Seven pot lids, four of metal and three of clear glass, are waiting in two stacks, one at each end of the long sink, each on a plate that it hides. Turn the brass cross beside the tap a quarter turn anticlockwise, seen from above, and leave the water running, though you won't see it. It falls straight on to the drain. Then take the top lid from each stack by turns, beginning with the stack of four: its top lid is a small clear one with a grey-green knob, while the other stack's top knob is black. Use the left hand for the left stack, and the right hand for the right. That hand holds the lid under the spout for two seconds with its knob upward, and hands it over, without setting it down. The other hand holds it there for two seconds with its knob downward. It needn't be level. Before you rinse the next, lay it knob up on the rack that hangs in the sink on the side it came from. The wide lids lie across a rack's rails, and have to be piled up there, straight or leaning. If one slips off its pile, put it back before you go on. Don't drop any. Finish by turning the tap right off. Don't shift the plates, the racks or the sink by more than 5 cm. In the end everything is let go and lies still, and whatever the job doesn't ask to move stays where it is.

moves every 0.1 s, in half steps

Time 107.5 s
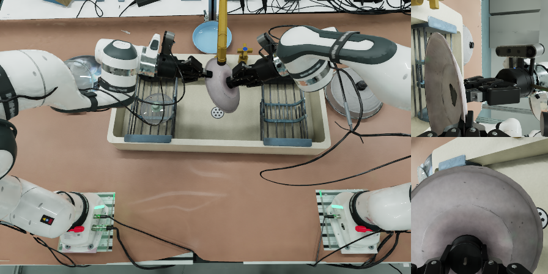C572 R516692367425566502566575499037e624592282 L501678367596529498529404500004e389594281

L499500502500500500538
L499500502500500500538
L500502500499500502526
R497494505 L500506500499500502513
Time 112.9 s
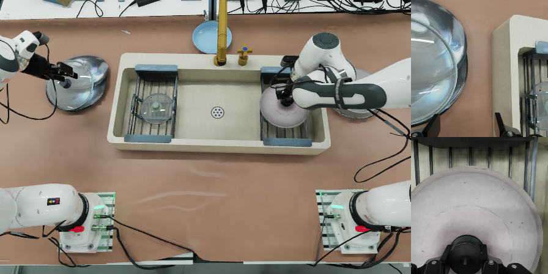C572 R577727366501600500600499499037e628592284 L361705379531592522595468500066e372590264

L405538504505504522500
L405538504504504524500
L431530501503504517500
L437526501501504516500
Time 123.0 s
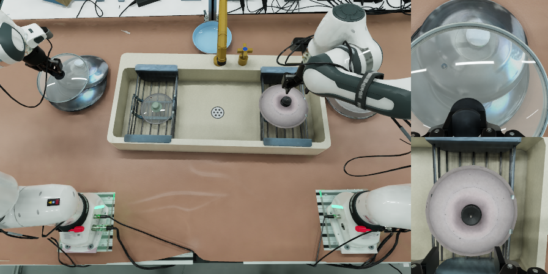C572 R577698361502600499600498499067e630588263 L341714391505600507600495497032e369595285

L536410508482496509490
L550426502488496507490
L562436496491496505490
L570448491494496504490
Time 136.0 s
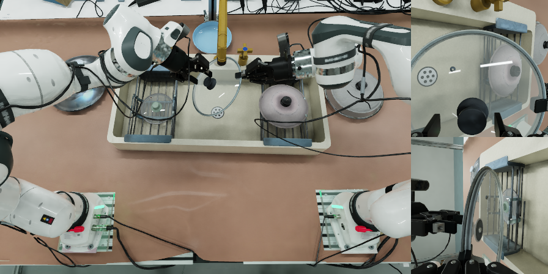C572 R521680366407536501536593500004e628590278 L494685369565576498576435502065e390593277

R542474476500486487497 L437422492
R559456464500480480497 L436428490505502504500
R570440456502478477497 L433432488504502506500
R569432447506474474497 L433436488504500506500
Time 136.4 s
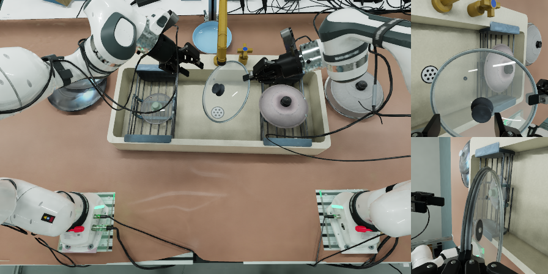C572 R528676361412546490546589505004e631589274 L487674369566575498575434500065e387591271

R566432440507472472497 L433438488
R557438436510470469497 L449456487
R547442438511468468497 L464476487
R534446443514468467497 L477492487
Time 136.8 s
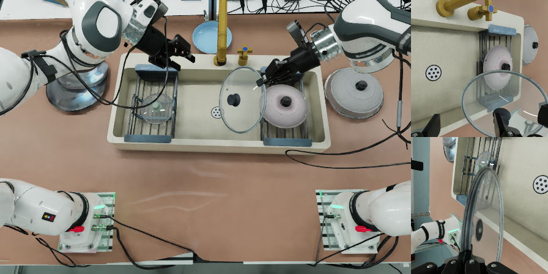C572 R538668351425562477559579517004e636588264 L481667369566575498575434500065e384590267

R521450446514466467497 L484504486
R505456452515466467497 L486506487
R492462452517466468497 L485504489
R477468456519464469497 L487500490
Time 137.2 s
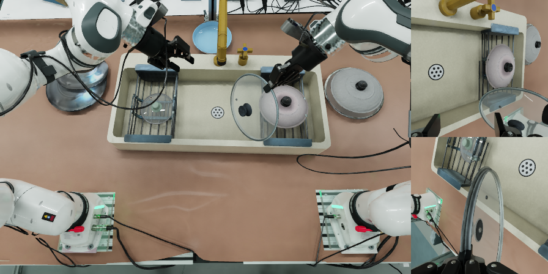C572 R541663342443577470569564534004e636588260 L480668369565576498576435500065e384590266

R467470458521464470497 L491496491
R456474462523462471497 L494496493
R448478464524462472497 L497498496
R437486470526462473497
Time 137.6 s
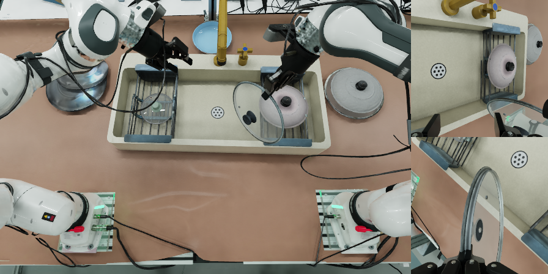C572 R538660335464589471571546553004e634588259 L479667367564577499577436500065e383590264

R428492475525462474497 L503502504
R418498481527460475497 L505502504
R412502485526460477497 L504502506
R406506489526460477497 L504502506
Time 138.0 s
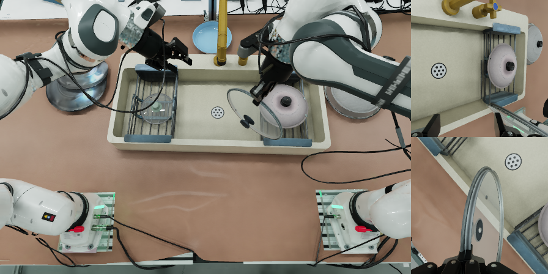C572 R531660330483597481566525571004e630588262 L479667367564577499577436500065e383590264

R403508490528460478497 L504502506
R400512492529460481497 L504502506
R397514493529460481497 L504502506
R398518496530460483497 L505502504
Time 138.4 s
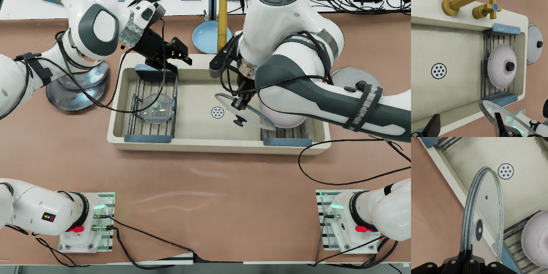C572 R522663328499600496554504584004e624589268 L479667367564577499577436500065e383590264

R397520498532460484497 L505502504
R401524500534460485497 L503502504
R402526500535460488497 L503502504
R406530502534458489497 L503500504
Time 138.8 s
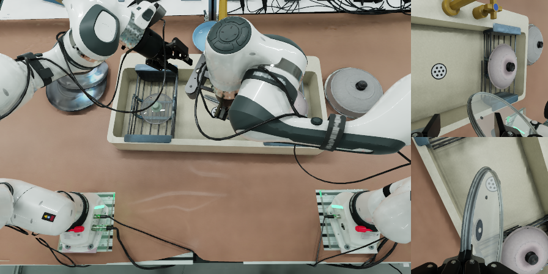C572 R513666329509598516538482591004e618591273 L479668367564577499577436500065e383590264

R409532506536458490497 L503498504
R416534509537458493497 L503496504
R422536512537458496497 L501496503
R434538513539458496497 L501496503
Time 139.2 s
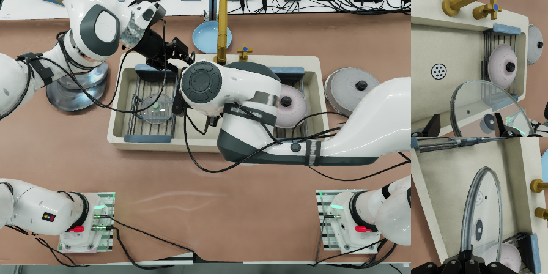C572 R505670332511592537521462590004e613593276 L479668367564577499577436500065e384590265

R448540515541456497497 L502496501
R468544516541456497497
R483544516543456498497
R507540519542458500497
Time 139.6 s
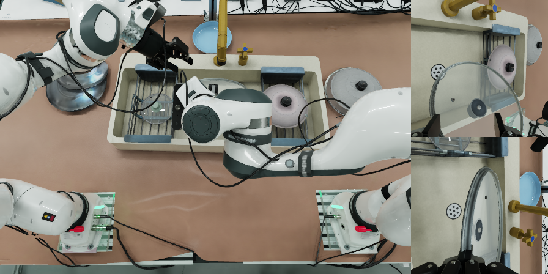C572 R501677338505582557506443582004e612593275 L479668368564577499577436500065e384590265

R524532516539460501497
R531520510533466500497
R537508506526472501497
R532500502522476501497
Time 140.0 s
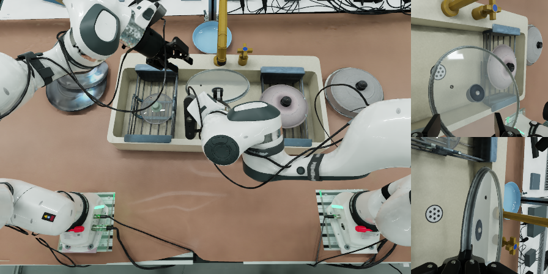C572 R506682343498572569497431572004e616592272 L479668368564577499577436500065e384590265

R523498498517478501497
R516498494514480502497
R513500491513480502497
R510500489511480501497
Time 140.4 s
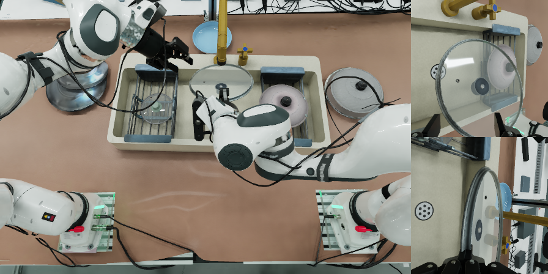C572 R509683345495567574494426567004e619591269 L479668368564577499577436500065e384590265

R509500491511480501497
R509498491510482502497
R503496488508484502497
R499494484504486500497
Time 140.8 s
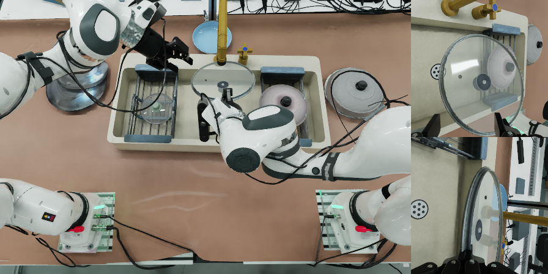C572 R512683347493565576493424564004e620590268 L479668368564577499577436500065e384590265

R494492480502486501497
R490492480502486501497
R490492480502486501497
R492494481502486501497
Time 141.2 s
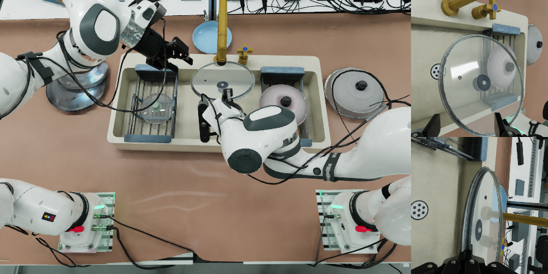C572 R511683346491564576492424564004e621590267 L479668368564577499577436500065e384590265

R495494482503488499497
R499494488503492499497
R501496494
R499498497
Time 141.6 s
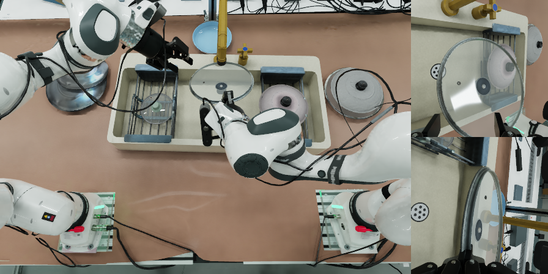C572 R511682344488563576491423563004e623589265 L479668368564577499577436500065e384590265

hold
R496500500
R496502500
R496502500
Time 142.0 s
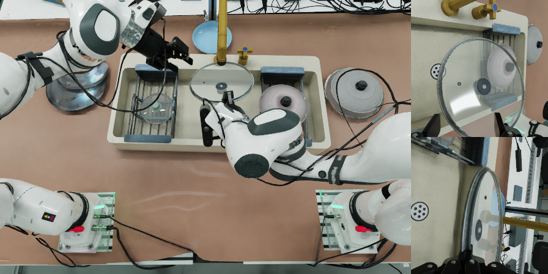C572 R511682344488563576490423562004e623589265 L479668368564577499577436500065e384590265

R496502500
R496502500
R496502500
R496502500
R496502500
R496502500
R496502500
R496502500
R497502501
R496502503
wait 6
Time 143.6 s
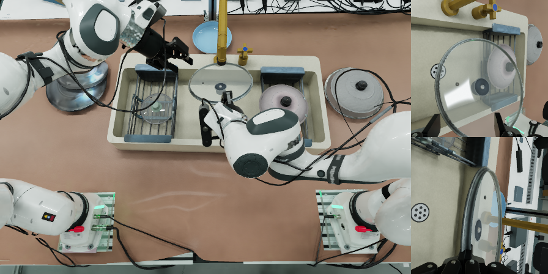C572 R511683344488564576490423563004e622590266 L479668368564577499577436500065e384590265

hold
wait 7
R477490483488508497497
R455482468478516496497
R438474453464524496497
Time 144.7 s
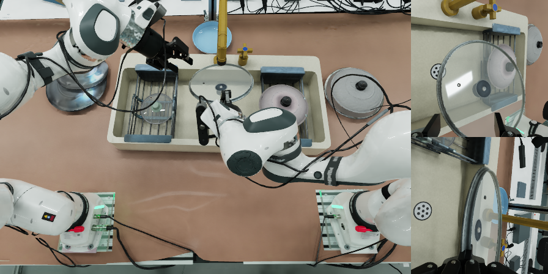C572 R509680342493567574492426567004e621590267 L479668368564577499577436500065e384590265

R426472445457526497497
R436476448452528499497
R448480456449530500497
R467482462448530502497
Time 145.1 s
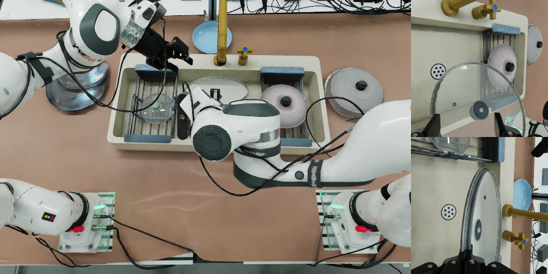C572 R502675335503581558503442581004e615592272 L479668368564577499577436500065e384590265

R479480466449530505497
R493476468450530507497
R506472474451532510497
R519470483452532513497
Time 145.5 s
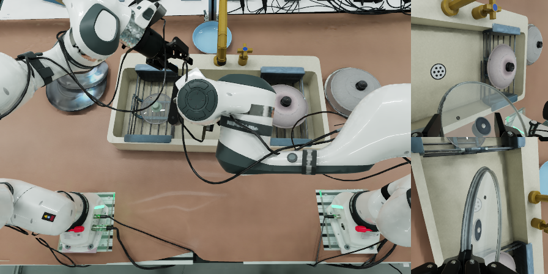C572 R502670329509593537518462591004e612593275 L479668368564577499577436500065e384590265

R530470488454534514497
R541470493455534516497
R551468495457534517497
R561466498457534520497
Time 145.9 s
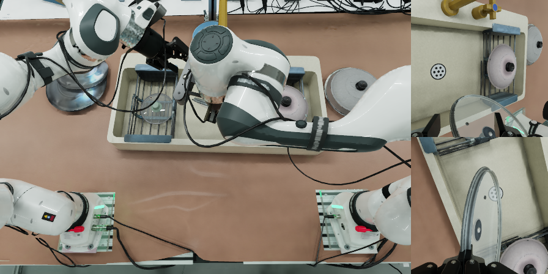C572 R507667328507599513536485592004e614593277 L479668368564577499577436500065e384590265

R569464499459536521497
R574466502462536524497
R581474503464538525497
R583482506466538526497
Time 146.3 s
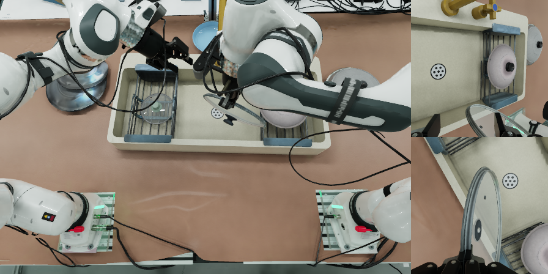C572 R516662330497600492551508586004e620591274 L479668368564577499577436500065e384590265

R585486507465540528497
R583490512467540528497
R579492515468540531497
R573496519471542533497
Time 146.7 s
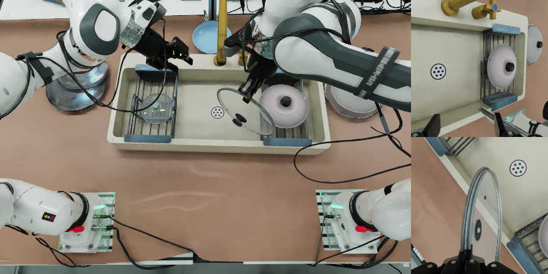C572 R527660333483596477563529572004e627589269 L479668368564577499577436500065e384590265

R568498521470542535497
R558502527474544536497
R551506533476546537497
R541512539477548540497
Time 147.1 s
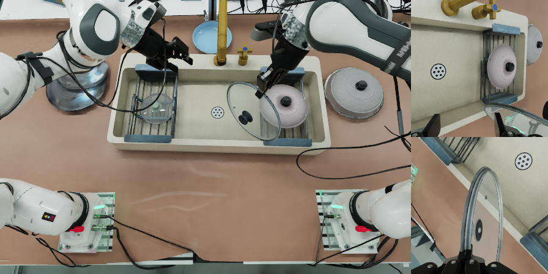C572 R535660337464588468568548555004e632588265 L479668368564577499577436500065e384590265

R535514543479548541497
R526518548480548542497
R519522553483550541497
R507526556485550541497
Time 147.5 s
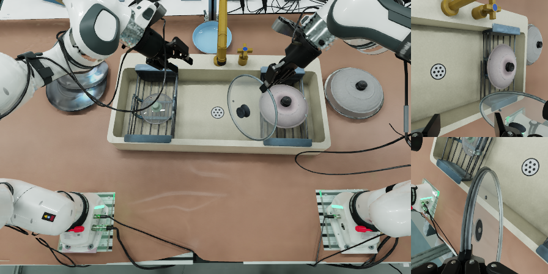C572 R538663344443576468567565536004e635588264 L479668368564577499577436500065e384590265

R499530559485550541497
R489534561487550542497
R482538567487550542497
R470546572487550541497
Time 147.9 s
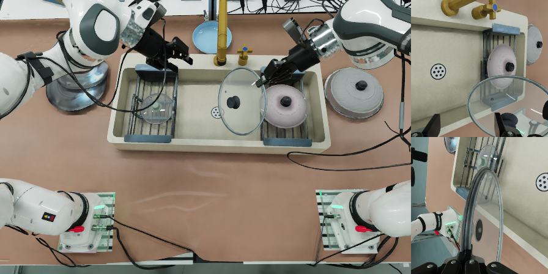C572 R535667351424560476557580520004e635588265 L479668368564577499577436500065e384590265

R461552577488548539497
R456554574491544533497
R458552566492538527497
R462546557492532521497
